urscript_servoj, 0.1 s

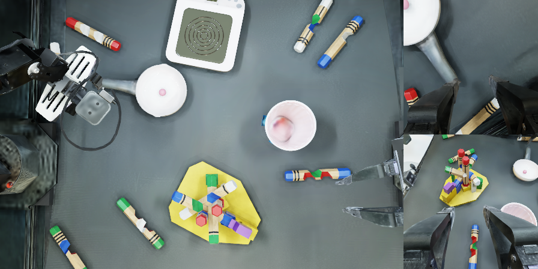R joints 7 -54 54 4 32 -5, -47 -196 259, -14 84 -53, 98 17 1, 35. L joints 45 -13 49 -13 52 89, 146 278 69, -11 -16 -98, -81 59 -1, 37. Camera 7 -5 863, 7 6 -100, 0 -100 -6
servoj([0.1166, -0.9502, 0.9383, 0.0767, 0.5501, -0.0817]) # right
rq_move(113) # right
servoj([0.7925, -0.2254, 0.8561, -0.2280, 0.9102, 1.5448]) # left
rq_move(106) # left

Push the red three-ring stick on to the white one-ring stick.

rq_move(109) # right
servoj([0.9587, -0.1471, 0.7697, -0.2795, 0.9451, 1.6927]) # left
rq_move(102) # left
